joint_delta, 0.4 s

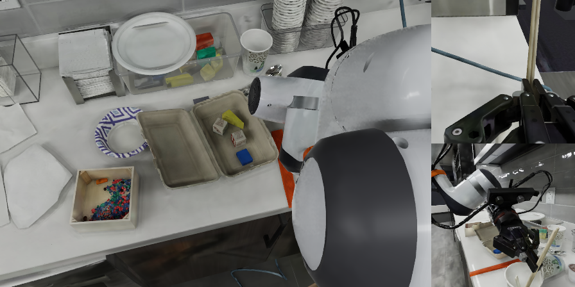R joints -10 0 -19 -144 -85 114 -39, 311 -410 163, -29 -88 -37, -95 31 0, 8. Camera 86 132 802, 45 -22 -86, -45 -89 0

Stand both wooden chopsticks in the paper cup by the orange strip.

R504532502499496507533492
